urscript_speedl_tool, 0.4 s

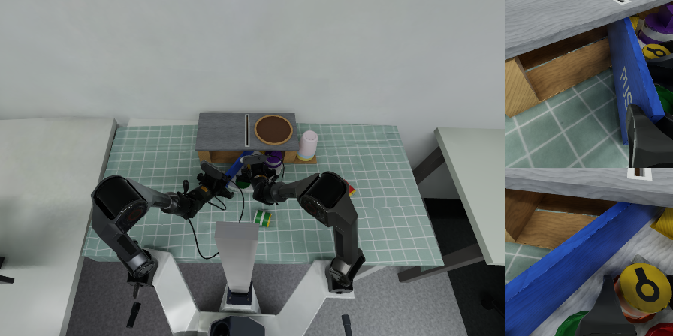R 17 868 530, -15 61 78, 98 -1 20, 48. L -80 842 471, 47 53 71, 84 0 -55, 8. Camera 914, 1 85 52, 100 -2 0

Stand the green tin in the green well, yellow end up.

speedl(in_tool([-0.001, 0.000, -0.050, 0.01, -0.01, 0.03]), a=5) # right
rq_move(137) # right
speedl(in_tool([0.000, 0.000, 0.000, 0.00, 0.00, 0.00]), a=5) # left
rq_move(250) # left
